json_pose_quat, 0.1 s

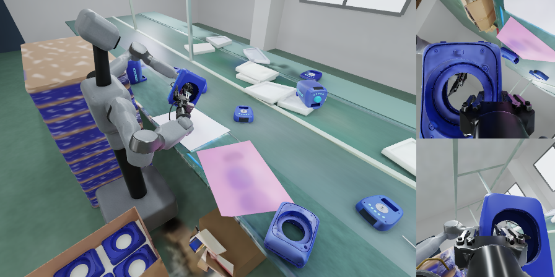R 377 -111 362, 42 86 28, 85 -27 -45, 37. L 485 -109 273, -22 -97 4, 78 -20 -59, 35. Camera -156 -1160 936, 44 63 -64, 82 -57 0
{"right": {"position": [0.377, -0.111, 0.362], "rotation": [0.574, -0.570, -0.187, -0.557], "gripper": 0.037}, "left": {"position": [0.485, -0.109, 0.273], "rotation": [0.252, 0.378, 0.579, -0.677], "gripper": 0.035}}

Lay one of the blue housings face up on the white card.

{"right": {"position": [0.378, -0.111, 0.362], "gripper": 0.062}, "left": {"gripper": 0.000}}
